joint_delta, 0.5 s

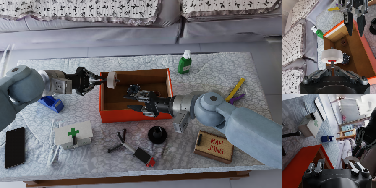R joints 2 43 -50 91 -13 19 -14, 565 23 189, 37 84 -40, 35 27 89, 44. L joints -28 -39 68 -85 -22 -3 30, 645 105 216, 47 -62 -63, -74 11 -67, 8. Camera 116 -3 967, 52 -2 -85, -5 -100 0

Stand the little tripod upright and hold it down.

R521501466493168643572493 L538555465527363689524492
